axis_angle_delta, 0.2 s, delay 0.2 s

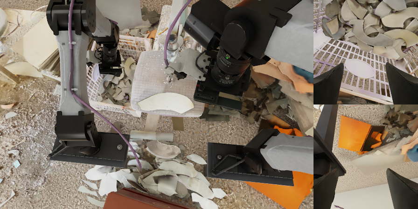R 141 -142 637, 11 -5 -99, 97 -20 12, 76. L 411 287 289, -3 29 -96, 96 29 6, 69. Camera -83 4 1060, 38 8 -92, 10 -99 -4

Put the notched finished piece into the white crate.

right position: -0.4 -0.4 -0.1; rotation: -0.52 0.85 -0.09 0.5; gripper: 7.5
left position: 0.0 0.0 0.0; gripper: 7.0
